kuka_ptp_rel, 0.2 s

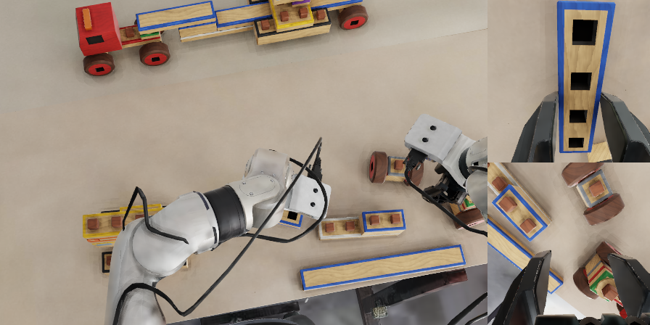R joints -90 -90 82 6 38 49 67, 279 -282 119, 10 13 -99, 75 -66 -1, 47. L joints -106 11 -96 22 -35 49 -63, 286 -33 53, -1 -1 -100, -94 34 0, 31. Camera 70 17 929, 31 -3 -95, -10 -100 0

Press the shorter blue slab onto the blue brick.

R: GRIP(47.3)
L: PTP_REL {A1 0.00, A2 0.03, A3 -0.02, A4 0.02, A5 0.03, A6 -0.06, A7 0.00}
L: GRIP(0.0)
